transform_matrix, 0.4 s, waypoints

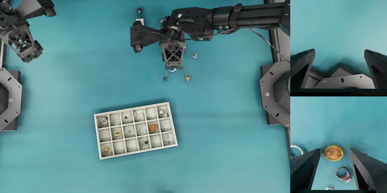R 147 -95 15, 0 -1 -100, 100 1 0, 36. L 139 314 109, -1 1 -100, -81 -59 0, 63. Camera -152 -8 794, 20 0 -98, -2 -100 0
right matrix: -0.011 1.000 -0.002 0.147 1.000 0.011 -0.008 -0.095 -0.008 -0.002 -1.000 0.015; gripper: 0.036
left matrix: 0.586 -0.811 -0.009 0.139 -0.811 -0.586 0.008 0.314 -0.011 0.003 -1.000 0.109; gripper: 0.063

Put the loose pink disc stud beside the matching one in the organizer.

right matrix: -0.013 1.000 -0.001 0.148 1.000 0.013 -0.007 -0.094 -0.007 -0.001 -1.000 0.012; gripper: 0.033
left matrix: 0.586 -0.810 -0.013 0.139 -0.810 -0.586 0.011 0.314 -0.016 0.004 -1.000 0.109
